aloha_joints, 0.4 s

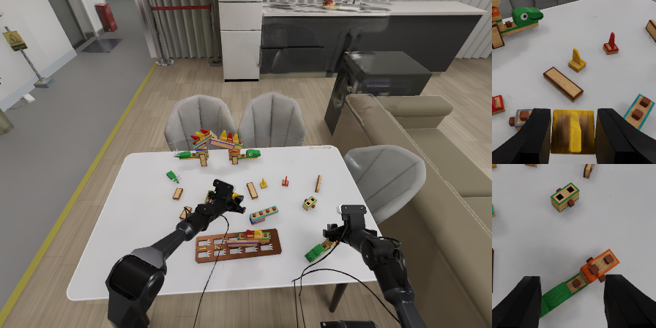R joints -4 55 -45 0 43 0, 270 -304 232, 67 -4 -74, -5 -100 0, 43. L joints -26 103 -68 -81 6 82, 450 38 178, 71 -47 -53, -54 -84 3, 30. Camera -68 23 907, 69 -3 -72, -5 -100 0
[-0.455, 1.800, -1.188, -1.419, 0.105, 1.439, 0.38, -0.061, 0.956, -0.792, 0.005, 0.746, -0.002, 0.53]

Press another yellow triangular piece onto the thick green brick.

[-0.387, 1.800, -1.310, -1.159, 0.517, 1.400, 0.00, -0.061, 0.956, -0.792, 0.005, 0.746, -0.002, 0.54]
